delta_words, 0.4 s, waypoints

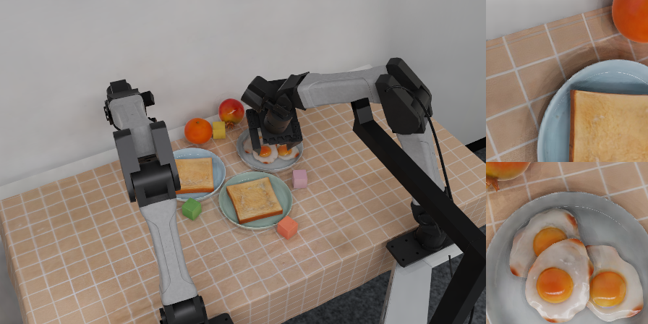R 80 984 999, -9 86 51, 98 -2 21, 74. L -210 975 928, 20 90 38, 96 -26 11, 0. Camera 1056, 0 72 70, 100 0 0

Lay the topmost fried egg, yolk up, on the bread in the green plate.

R left 4 down 4 away 1 tipaway 0 L right 5 down 5 away 4 cw 2 tipright 1 open 1
